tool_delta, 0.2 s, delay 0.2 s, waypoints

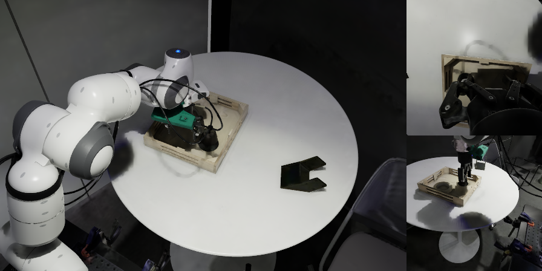R -65 1141 868, 1 99 -10, -93 4 35, 84. Camera 1220, 0 80 61, 100 0 0

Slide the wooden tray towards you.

R515510496494490509501
